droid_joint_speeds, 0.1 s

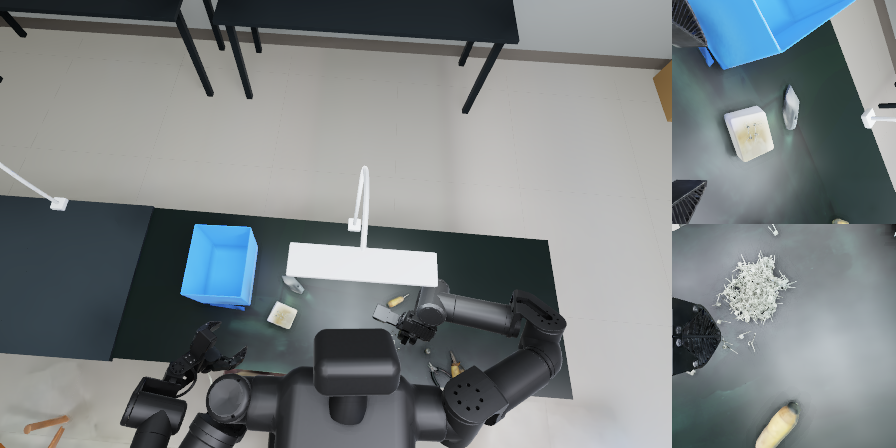R joints -66 -59 97 -132 -94 73 -35, 212 -204 73, 0 0 -100, 93 -36 -1, 0. L joints 90 25 48 -144 26 11 -35, 158 333 190, 56 -41 -72, -58 -81 0, 108. Camera 51 36 1382, 38 1 -92, 7 -100 2

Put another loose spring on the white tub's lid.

[-0.12, 0.51, -0.18, 0.29, -0.70, -0.15, -0.22, 1.00, 0.00, 0.00, 0.00, 0.00, 0.00, 0.00, 0.00, 0.00]
